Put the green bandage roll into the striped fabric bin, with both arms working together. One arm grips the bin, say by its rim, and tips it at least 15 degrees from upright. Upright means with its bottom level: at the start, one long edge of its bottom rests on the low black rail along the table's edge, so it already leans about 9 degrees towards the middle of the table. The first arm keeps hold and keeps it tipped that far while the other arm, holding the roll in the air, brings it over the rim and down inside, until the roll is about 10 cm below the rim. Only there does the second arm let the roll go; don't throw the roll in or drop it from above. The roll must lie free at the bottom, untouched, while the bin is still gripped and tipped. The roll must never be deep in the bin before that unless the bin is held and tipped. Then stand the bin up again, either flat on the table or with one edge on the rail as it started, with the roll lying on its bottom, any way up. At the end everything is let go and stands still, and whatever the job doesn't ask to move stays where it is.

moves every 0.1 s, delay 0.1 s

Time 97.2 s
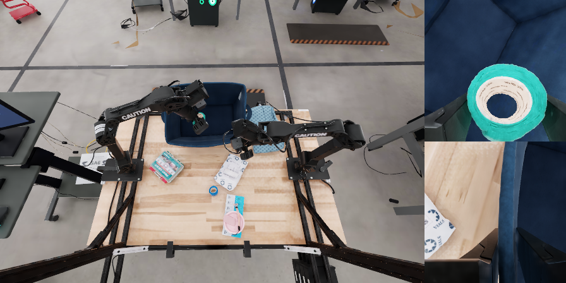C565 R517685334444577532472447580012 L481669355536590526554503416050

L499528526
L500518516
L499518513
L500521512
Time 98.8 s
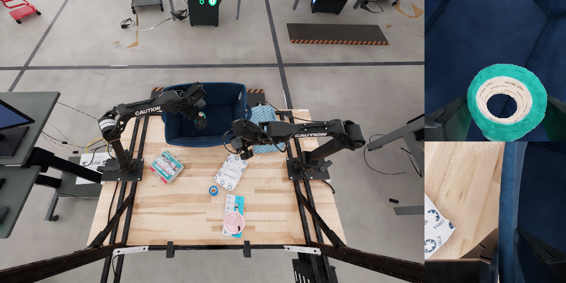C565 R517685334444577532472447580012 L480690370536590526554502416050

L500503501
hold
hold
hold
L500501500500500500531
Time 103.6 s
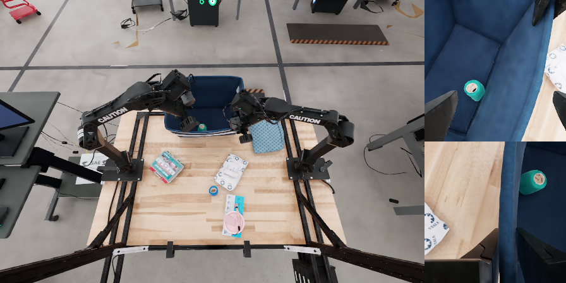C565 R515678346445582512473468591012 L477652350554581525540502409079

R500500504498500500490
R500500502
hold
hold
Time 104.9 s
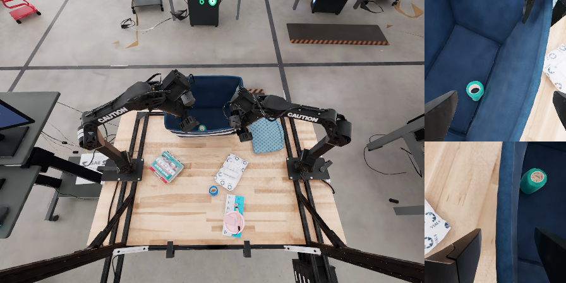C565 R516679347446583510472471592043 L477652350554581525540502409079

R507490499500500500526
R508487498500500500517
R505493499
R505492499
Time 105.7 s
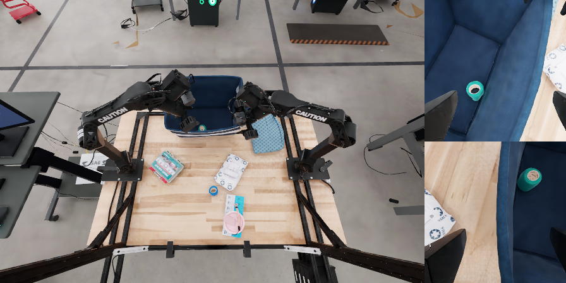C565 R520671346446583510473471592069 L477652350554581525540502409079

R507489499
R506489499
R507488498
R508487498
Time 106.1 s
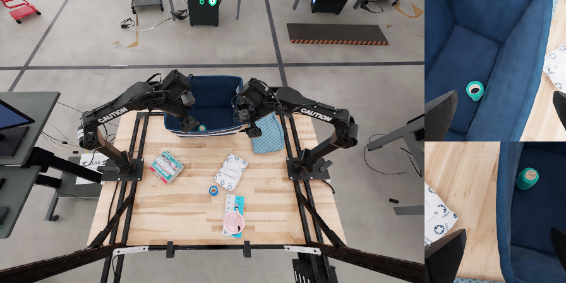C565 R523666346446583510473471592069 L477652350554581525540502409079

R505492498
R502497500
hold
hold
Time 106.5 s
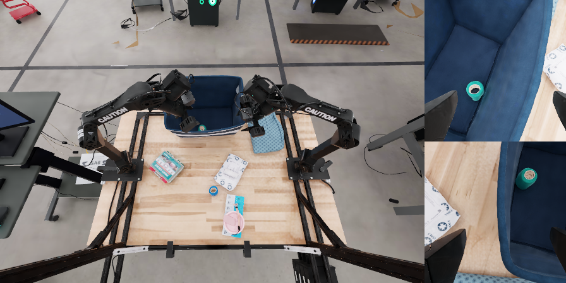C565 R525664345446583510473471592069 L477652350554581525540502409079

hold
hold
hold
hold
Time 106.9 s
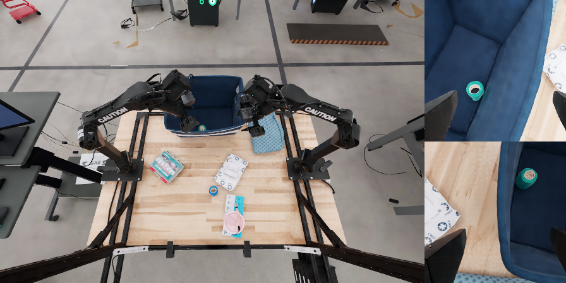C565 R525664345446583510473471592069 L477652350554581525540502409079

hold
hold
hold
hold
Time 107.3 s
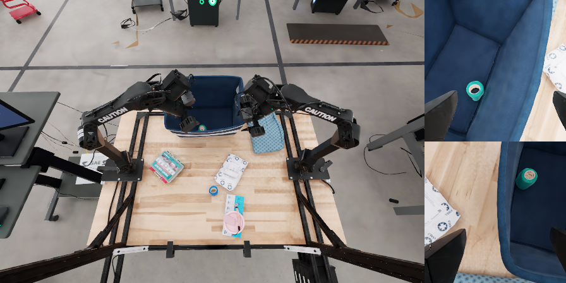C565 R525664345446583510473471592069 L477652350554581525540502409079

hold
hold
hold
hold
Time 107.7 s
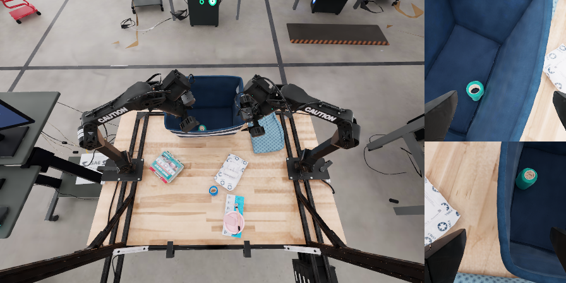C565 R525664345446583510473471592069 L477652350554581525540502409079

done
